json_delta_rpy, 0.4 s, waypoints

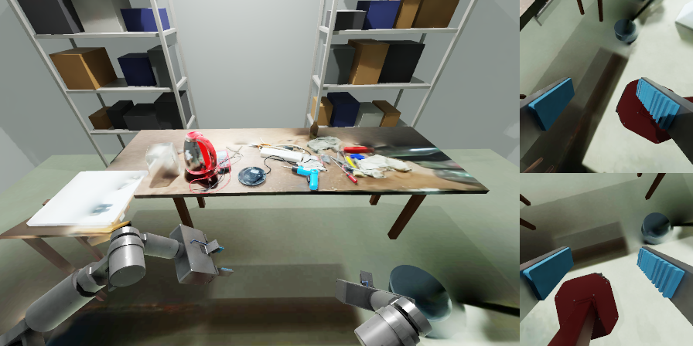R 310 -267 107, 47 -11 -88, -26 -97 -1, 74. L 384 119 143, 28 -53 -80, -89 -45 -2, 74. Base. Head 0 39. Camera 56 0 753, 77 1 -63, 0 -100 -1

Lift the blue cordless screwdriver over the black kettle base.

{"right": {"position": {"x": -15.2, "y": 5.8, "z": 0.4}, "rotation": {"roll": 0.0, "pitch": 1.3, "yaw": -0.3}}, "left": {"position": {"x": -14.5, "y": -50.6, "z": 26.0}, "rotation": {"roll": 1.1, "pitch": 1.8, "yaw": -13.0}}, "base": {"forward": 0.0, "left": 0.0, "turn_left": -0.1}}
